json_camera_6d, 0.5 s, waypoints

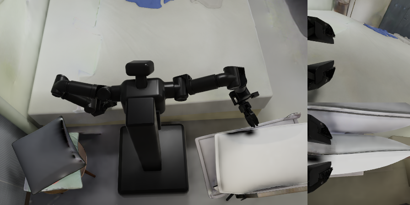R 668 151 1811, 43 87 -24, -3 -25 -97, 45. L -358 -77 2147, 14 -57 81, 42 77 48, 45. Camera 1953, -6 -45 -89
{"right": {"position": [0.668, 0.151, 1.811], "rotation": [0.901, -0.427, 0.080, -0.032, -0.249, -0.968], "gripper": 0.045}, "left": {"position": [-0.358, -0.077, 2.147], "rotation": [0.896, -0.274, -0.348, 0.421, 0.773, 0.475], "gripper": 0.045}}

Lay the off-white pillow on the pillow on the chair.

{"right": {"position": [0.651, 0.118, 1.816], "rotation": [0.898, -0.433, 0.084, -0.027, -0.245, -0.969], "gripper": 0.045}, "left": {"position": [-0.358, -0.077, 2.147], "rotation": [0.897, -0.274, -0.348, 0.421, 0.772, 0.476], "gripper": 0.045}}
